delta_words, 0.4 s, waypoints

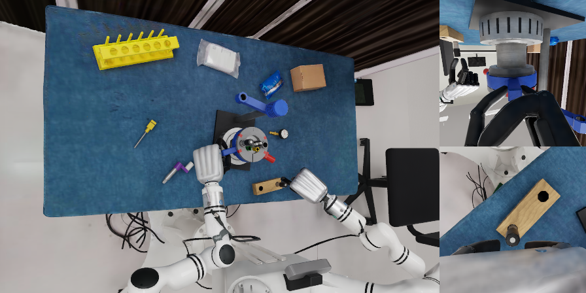R 665 880 -61, -8 99 -10, -80 0 61, 29, tips -11 97 119, -29 120 146, -26 72 85, -38 80 64, -56 81 57. L 415 849 43, 92 22 33, -34 -1 94, 17, tips 21 98 106, 48 121 135, 41 79 83, 54 82 67, 68 86 54. Camera 967, 42 91 6, 91 -42 0

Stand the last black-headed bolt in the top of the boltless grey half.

R left 1 down 23 near 4 tipaway 0 open 6t500501499i500500500 L right 0 close 17t500500501i500499500
